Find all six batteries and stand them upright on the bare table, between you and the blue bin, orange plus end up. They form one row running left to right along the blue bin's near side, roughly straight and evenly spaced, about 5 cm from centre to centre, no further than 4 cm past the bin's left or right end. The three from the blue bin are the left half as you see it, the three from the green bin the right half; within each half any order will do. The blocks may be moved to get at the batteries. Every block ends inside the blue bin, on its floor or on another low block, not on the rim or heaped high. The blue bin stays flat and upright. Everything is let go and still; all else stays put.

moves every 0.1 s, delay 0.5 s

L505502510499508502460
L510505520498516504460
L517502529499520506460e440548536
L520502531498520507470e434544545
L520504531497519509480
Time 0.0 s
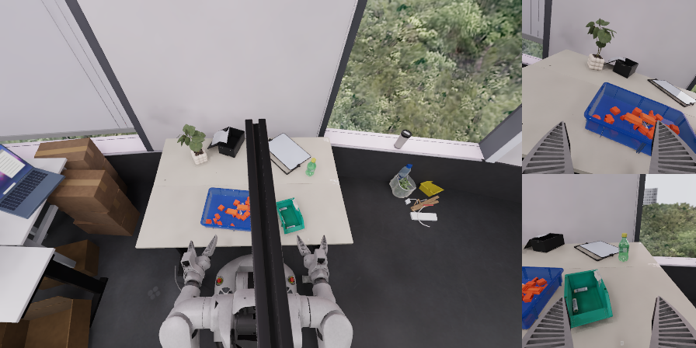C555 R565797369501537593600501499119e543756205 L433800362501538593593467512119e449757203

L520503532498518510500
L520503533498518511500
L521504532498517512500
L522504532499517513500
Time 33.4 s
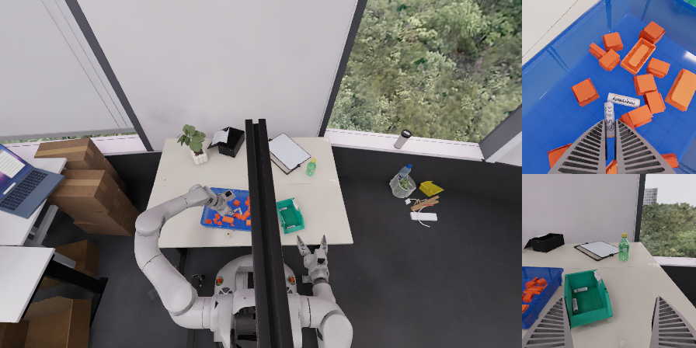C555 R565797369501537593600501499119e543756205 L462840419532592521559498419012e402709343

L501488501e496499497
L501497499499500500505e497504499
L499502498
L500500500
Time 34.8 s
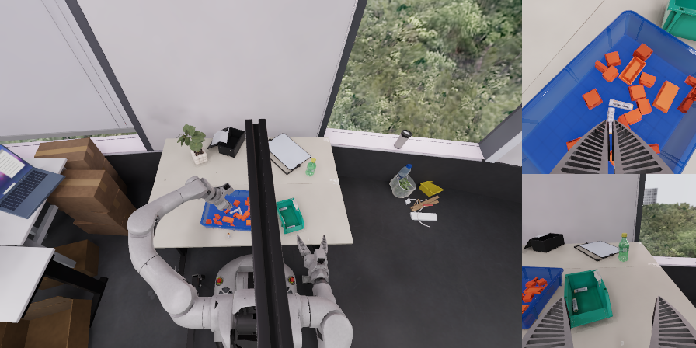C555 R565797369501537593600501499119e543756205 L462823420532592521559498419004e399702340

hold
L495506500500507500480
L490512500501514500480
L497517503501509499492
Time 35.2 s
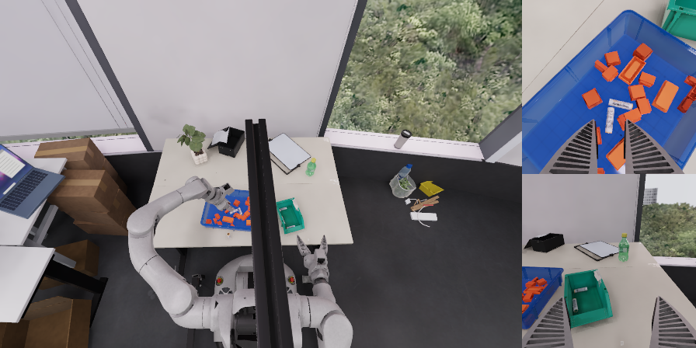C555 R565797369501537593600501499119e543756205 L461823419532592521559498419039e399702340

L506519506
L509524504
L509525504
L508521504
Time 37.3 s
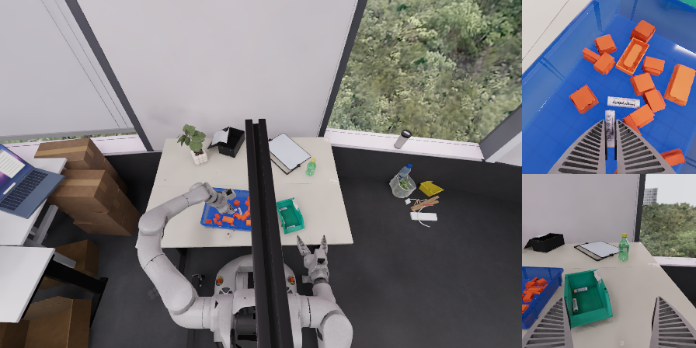C555 R565797369501537593600501499119e543756205 L463839421534592517548498413012e404712344

L502498499
L502499499
hold
hold
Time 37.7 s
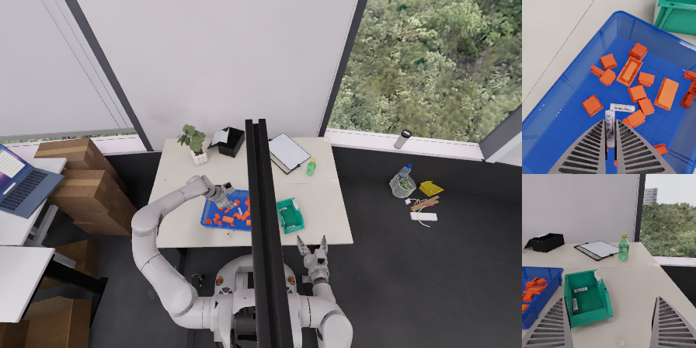C555 R565797369501537593600501499119e543756205 L463824422534592518549499413012e401704342

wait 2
L498496496505507500500
L496492493511513500500
L493491491513515499500
L493491491514515499500
L492492490513516501500
L493492489513516502500
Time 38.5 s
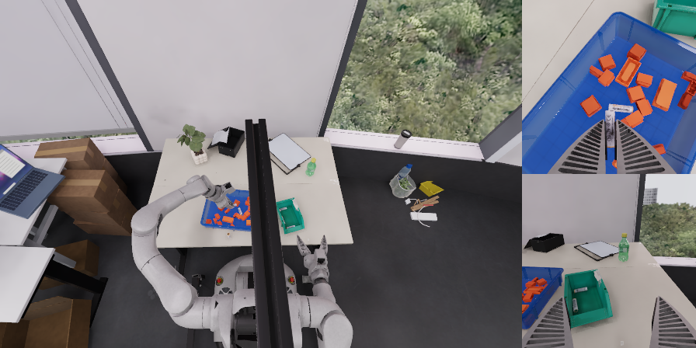C555 R565797369501537593600501499119e543756205 L463824421535592518547499412012e400704341

L494493488513515502500
L494494487513515503500
L494494488512515505500
L495494487512515506500
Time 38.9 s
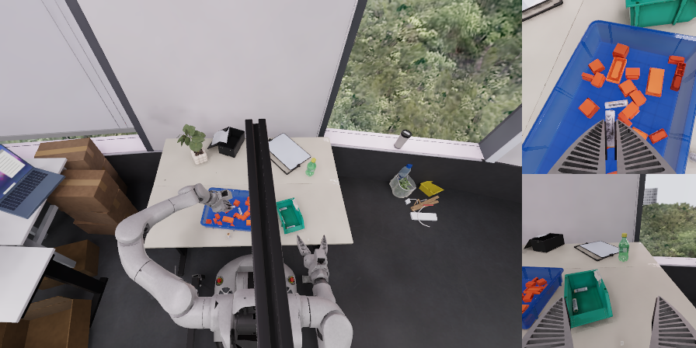C555 R565797369501537593600501499119e543756205 L461821417539588526528515405012e390703332

L496495488512515507500e486506478
L496496487512514508500
L497499485511513509500
L498500485510513510500
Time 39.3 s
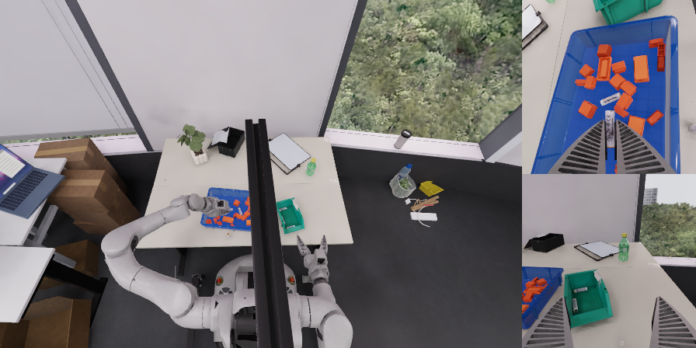C555 R565797369501537593600501499119e543756205 L458819412541585532505533406012e382704322

L499497489511513511500
L499498488511513512500
L499498488510512512500
L499498490510510513500
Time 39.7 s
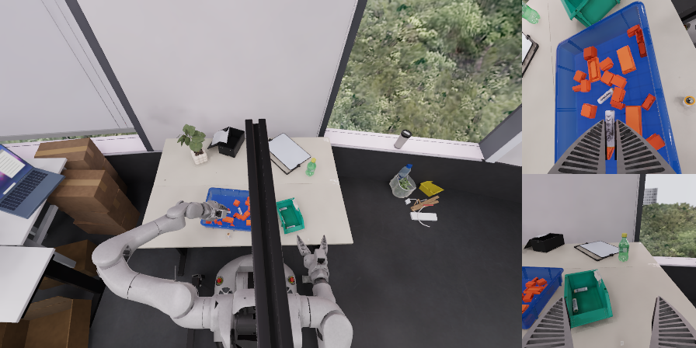C555 R565797369501537593600501499119e543756205 L456818407538584539481548414012e377706314

L500499490511510514500e500500500
L501499489511510514500
L502493493512510513500
L501497490511509513500
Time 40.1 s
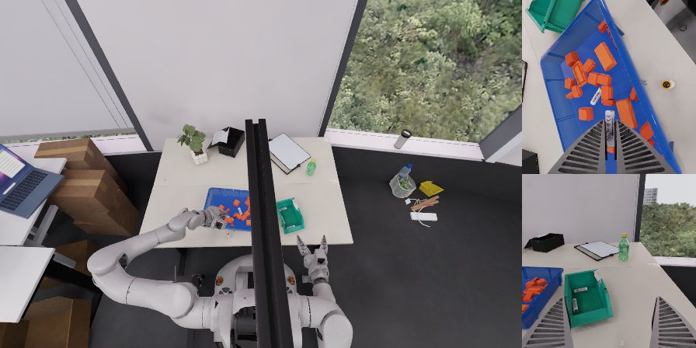C555 R565797369501537593600501499119e543756205 L455818402532584544460554426012e375707310

L500500486511509513500
L500501484512509513500
L500502483512509512500e504510509
L500502482512509512500e505511510
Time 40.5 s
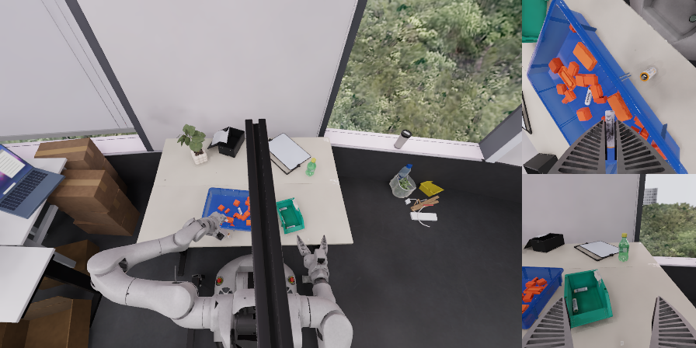C555 R565797369501537593600501499119e543756205 L454818397521582553437553444012e375709309

L498498489514509512500
L497505485512508512500
L495513483511508513500
L497516484512508513500
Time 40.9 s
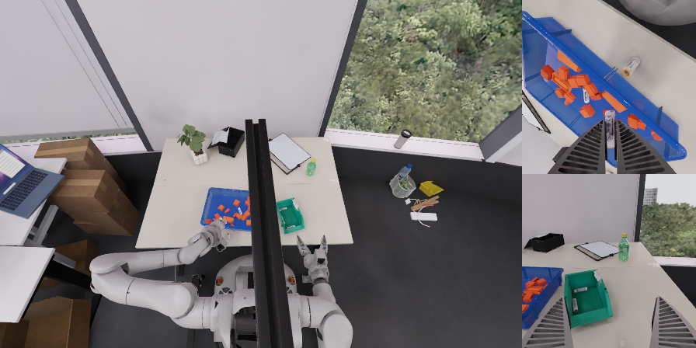C555 R565797369501537593600501499119e543756205 L453818393513576563422548459012e375713309

L496519482511509513500
L497521480510510512500e500534491
L494519483510510512500e495530482
L488523482509509514500
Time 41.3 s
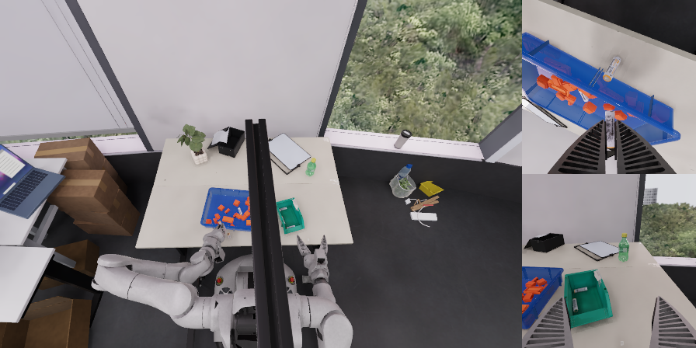C555 R565797369501537593600501499119e543756205 L452818387508563577409536480012e377720314

L490521485510510514500
L494518488510512513500e498519487
L498518495505507507500e499515490
L497520498500501503500
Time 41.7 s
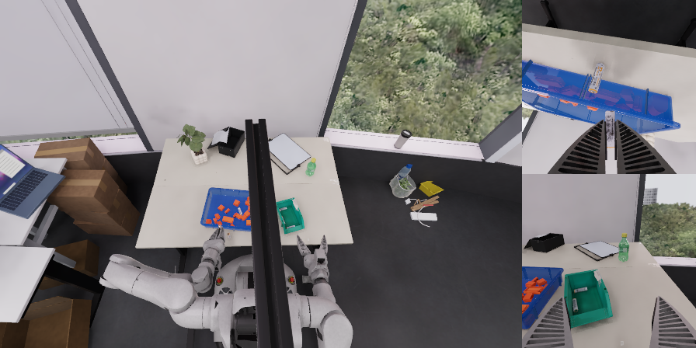C555 R565797369501537593600501499119e543756205 L451823382509549587402521498012e380732317

L502515501
L502511502
L502508502e500505497
L502507501e499505495
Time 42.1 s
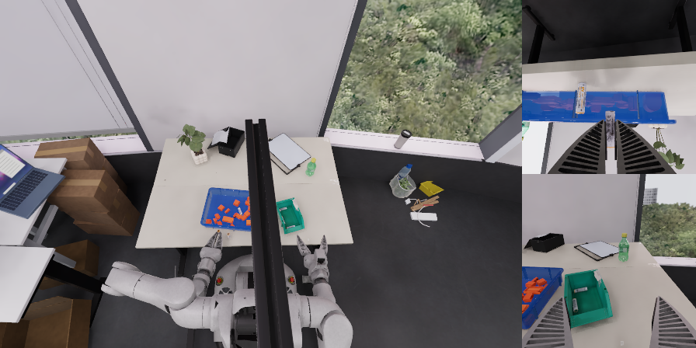C555 R565797369501537593600501499119e543756205 L447829379513538592401503513012e379740313

L499511497
L499510499
L502507500
L503506500
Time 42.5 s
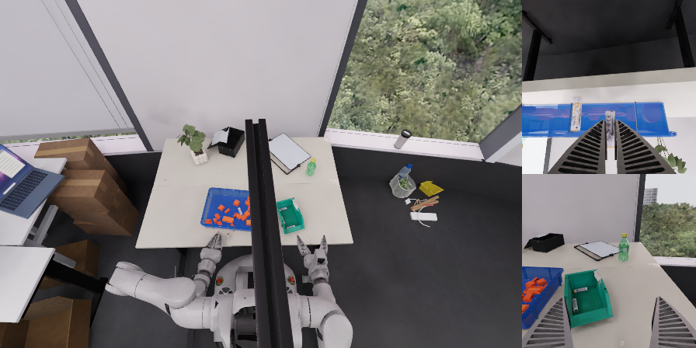C555 R565797369501537593600501499119e543756205 L447834379513538591401501513012e381743314

L502504500500501500520e499503496
L501502499500501500520e497501495
L499504496499500500514
L500503497
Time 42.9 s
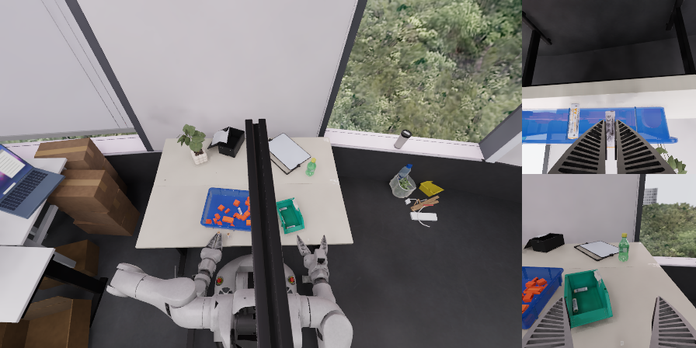C555 R565797369501537593600501499119e543756205 L447836380512539591401501513012e381745313

L500502498
hold
hold
hold
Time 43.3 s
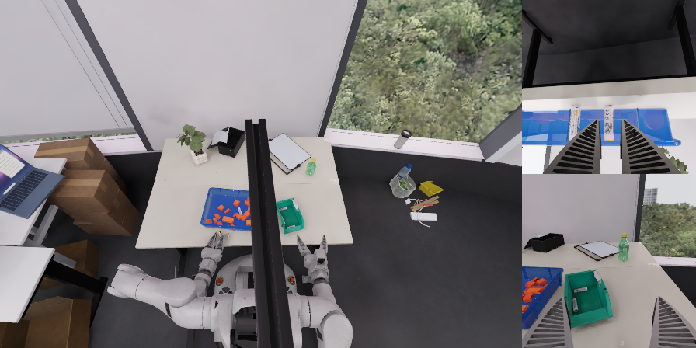C555 R565797369501537593600501499119e543756205 L447837381513538592401502514028e381746313

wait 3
L499498493
L498497485
L498486480
L497477479
L504473495494496499510
L512473510488492497510
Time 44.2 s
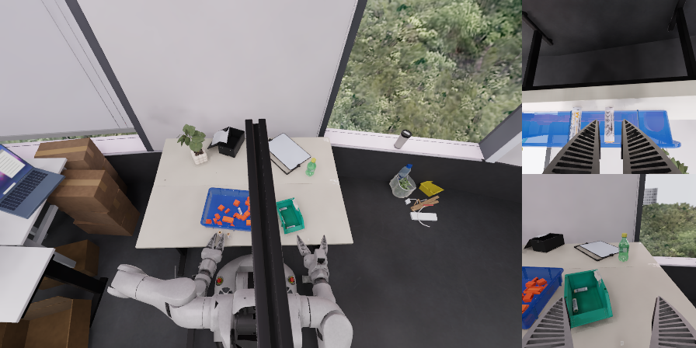C555 R565797369501537593600501499119e543756205 L447838380513539591401502514031e381746312

L519472523486492496506e494471501
L521474527485493496500
L516481518492497497500
L517483521493499497500
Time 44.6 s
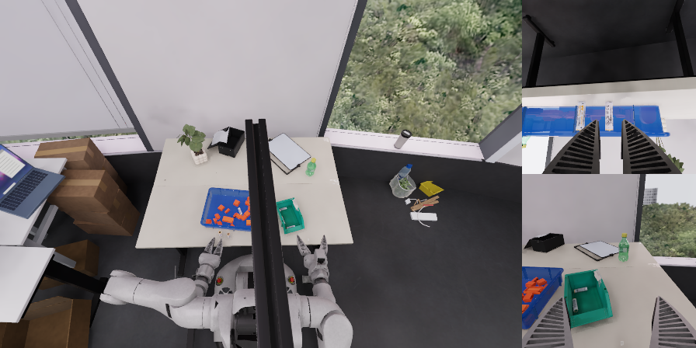C555 R565797369501537593600501499119e543756205 L446833372512541590401503512033e377742307

L517490526487497497500
L518483525493499498500
L517487526492500498500
L517495528486498497500
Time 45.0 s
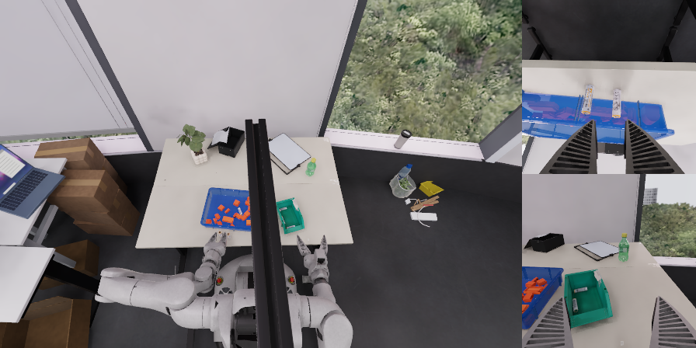C555 R565797369501537593600501499119e543756205 L451826379505559581400509499040e375731308

L514489528493499498500e517471527
L515491527492499499500e520472527
L517494532486496498500
L514492526492499499500
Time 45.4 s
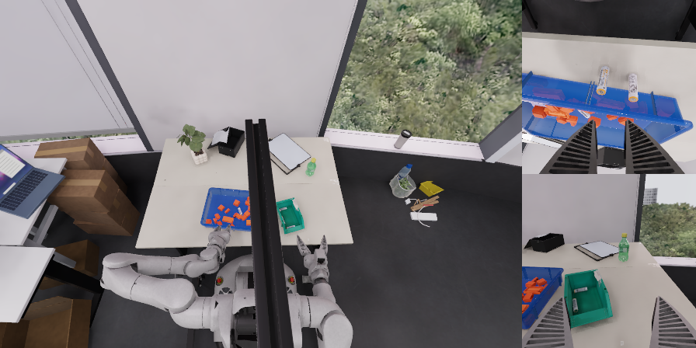C555 R565797369501537593600501499119e543756205 L456823387504571570401513493040e378723317

L514496523492499499500
L518500525486496498500
L514496523492497499500
L514498517493497502500
